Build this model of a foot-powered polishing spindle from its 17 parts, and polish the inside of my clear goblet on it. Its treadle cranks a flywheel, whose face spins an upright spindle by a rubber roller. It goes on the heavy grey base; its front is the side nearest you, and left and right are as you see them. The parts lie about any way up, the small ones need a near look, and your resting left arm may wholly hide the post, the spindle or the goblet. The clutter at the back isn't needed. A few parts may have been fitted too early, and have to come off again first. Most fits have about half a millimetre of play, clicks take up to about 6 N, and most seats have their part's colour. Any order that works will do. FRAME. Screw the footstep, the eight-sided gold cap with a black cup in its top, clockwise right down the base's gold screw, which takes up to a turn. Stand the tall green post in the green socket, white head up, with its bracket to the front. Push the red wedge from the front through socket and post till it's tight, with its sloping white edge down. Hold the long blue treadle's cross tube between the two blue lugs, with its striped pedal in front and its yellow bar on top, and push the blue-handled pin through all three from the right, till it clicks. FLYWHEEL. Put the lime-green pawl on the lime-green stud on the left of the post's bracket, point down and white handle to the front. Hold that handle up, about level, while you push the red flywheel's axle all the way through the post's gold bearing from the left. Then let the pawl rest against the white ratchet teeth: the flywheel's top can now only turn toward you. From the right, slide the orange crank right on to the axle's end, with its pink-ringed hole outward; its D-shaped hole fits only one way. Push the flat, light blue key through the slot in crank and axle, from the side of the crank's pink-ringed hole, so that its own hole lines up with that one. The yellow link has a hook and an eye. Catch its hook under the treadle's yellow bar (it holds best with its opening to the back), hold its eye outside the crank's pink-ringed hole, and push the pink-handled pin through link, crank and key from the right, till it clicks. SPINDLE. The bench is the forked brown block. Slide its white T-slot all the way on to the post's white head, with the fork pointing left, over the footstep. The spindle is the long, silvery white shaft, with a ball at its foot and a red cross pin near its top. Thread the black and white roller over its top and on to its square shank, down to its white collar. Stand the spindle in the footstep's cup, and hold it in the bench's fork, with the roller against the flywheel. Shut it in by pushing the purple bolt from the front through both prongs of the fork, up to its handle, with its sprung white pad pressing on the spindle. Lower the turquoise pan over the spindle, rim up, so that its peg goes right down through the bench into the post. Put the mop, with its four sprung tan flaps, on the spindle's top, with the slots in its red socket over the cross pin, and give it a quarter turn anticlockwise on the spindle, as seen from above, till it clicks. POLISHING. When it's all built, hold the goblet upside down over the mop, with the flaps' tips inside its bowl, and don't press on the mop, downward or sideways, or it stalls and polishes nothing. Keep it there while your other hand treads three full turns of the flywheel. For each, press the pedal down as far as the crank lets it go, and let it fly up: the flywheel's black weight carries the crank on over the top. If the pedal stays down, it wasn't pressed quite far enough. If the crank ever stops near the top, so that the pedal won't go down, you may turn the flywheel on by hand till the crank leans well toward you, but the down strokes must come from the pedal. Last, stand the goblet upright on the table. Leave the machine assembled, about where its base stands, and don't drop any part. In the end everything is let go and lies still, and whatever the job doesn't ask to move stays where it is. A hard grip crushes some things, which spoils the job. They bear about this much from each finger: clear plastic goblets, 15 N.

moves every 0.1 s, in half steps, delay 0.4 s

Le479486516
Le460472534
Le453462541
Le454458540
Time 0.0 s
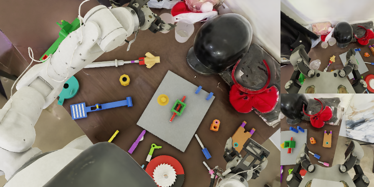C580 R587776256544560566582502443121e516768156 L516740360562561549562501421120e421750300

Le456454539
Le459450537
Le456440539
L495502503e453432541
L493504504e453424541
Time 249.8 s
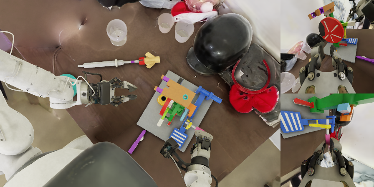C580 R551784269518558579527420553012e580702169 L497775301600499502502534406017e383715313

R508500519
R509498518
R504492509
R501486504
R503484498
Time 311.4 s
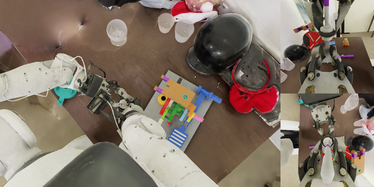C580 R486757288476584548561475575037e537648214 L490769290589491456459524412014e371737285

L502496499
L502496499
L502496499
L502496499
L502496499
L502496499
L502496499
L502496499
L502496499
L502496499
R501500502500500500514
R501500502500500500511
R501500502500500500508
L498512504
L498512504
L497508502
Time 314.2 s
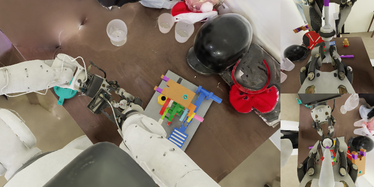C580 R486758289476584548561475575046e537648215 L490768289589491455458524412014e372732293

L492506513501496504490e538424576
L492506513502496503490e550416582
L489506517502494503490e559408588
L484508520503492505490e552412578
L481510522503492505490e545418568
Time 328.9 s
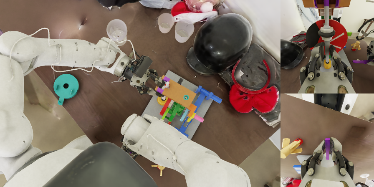C580 R490804252486596478417501556014e542684234 L521777300585497447447501415014e408728317

R525394548504494495490
R526394550502494496490
R527394552502494496490
R530398559504494495490e453444480
R530404564506496494490e446454488
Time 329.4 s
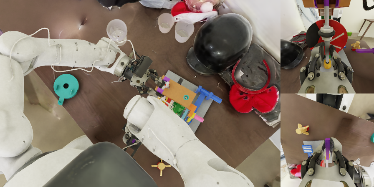C580 R494779261486596476415501553014e538666229 L521777300585497447447501415014e408728317

R526446543504498492490
R512482518
hold
hold
hold
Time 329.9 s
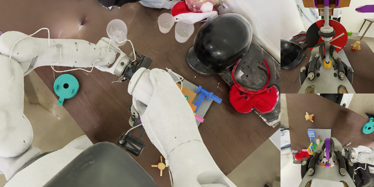C580 R499754273490597476413503549014e530654224 L521777300585497447447501415014e408728317

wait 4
R503502505
R506504508498502501490
R503504505
hold
R501502502
R504502507
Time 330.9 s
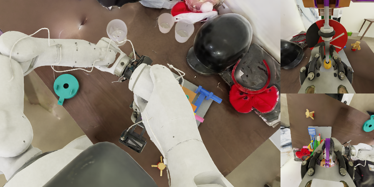C580 R501753275491597477413504549014e528653224 L521777300585497447447501415014e408728317

R506502508
R504502509
R502500506
hold
hold
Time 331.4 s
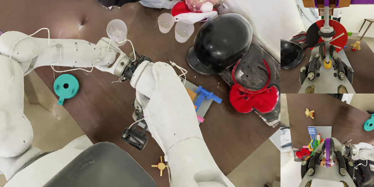C580 R502754276491597476413504549014e528654225 L521777300585497447447501415014e408728317

hold
R506502508
R512502518
R514500524
R513500523
R508500516
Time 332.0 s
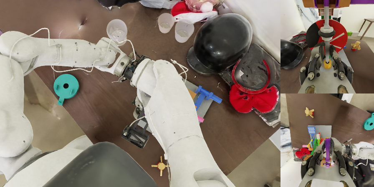C580 R502754278491597476413504549014e528655226 L521777300585497447447501415014e408728317

R509500513
R509500513e513514506
R510500515e513516506
R505500511
R503500508
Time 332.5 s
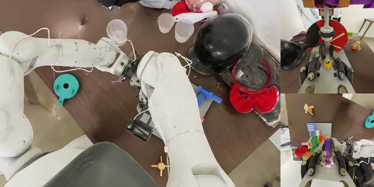C580 R505754282490596476413504549014e527658228 L521777300585497447447501415014e408728317

R506500508
R507500510
R505500511
R503500508
hold
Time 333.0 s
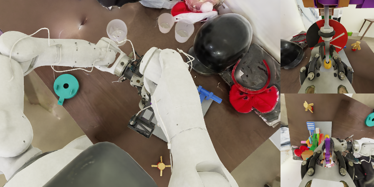C580 R506754284491597476413504549014e528660229 L521777300585497447447501415014e408728317

hold
hold
R503500508
R505500511503502501490
R506502513
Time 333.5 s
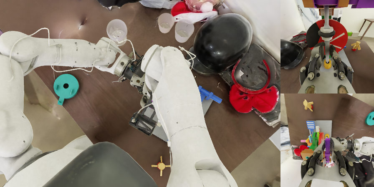C580 R507754286491597476413504550014e528661230 L521777300585497447447501415014e408728317

R507500510500504500490
R508500512
R511500512
R506502506e509510503
R504502502e510506501
R504500502
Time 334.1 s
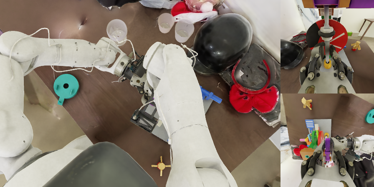C580 R508754288490597477414503551014e528662231 L521777300585497447447501415014e408728317

R504500502
R504500502
R504500502
R504500502
R504500502
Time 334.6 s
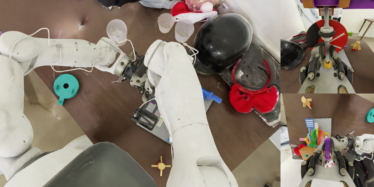C580 R509754289490597476414503551014e529664232 L521777300585497447447501415014e408728317

R503500501
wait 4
R503500501500500500514 L500500500500500500514
R503500501500500500511 L500500500500500500510
R502500499500500500508 L500500500500500500508
R493500497
R493500497
R495500496
R496500498
hold
hold
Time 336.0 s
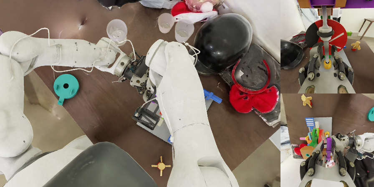C580 R510754290491597477414504551024e529664232 L521777300585498447447501415023e408728317

hold
R504474499502500503500 L474504515503502501500
R509450496503502505500 L447506528504504502500
R511460498 L457506526
R518482473508502509500 L463508513511508505500
R528492448513504516500 L452510503516518506500
R535486436514506517500 L447510511518518505500
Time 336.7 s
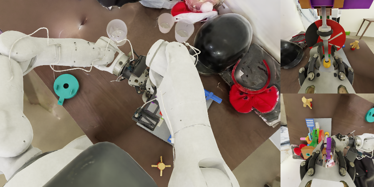C580 R510751289489597477414502551024e530662230 L517777301584498446446502416023e407728317

R531486434514504517500 L448512513518516505500
R531488434514504517500 L447512511517518508500
R533488437514504517500e557480409 L447512511517518508500
R532490436514506517500e551486404 L447510511518516505500
R538490434514508514500 L446512509519516507500
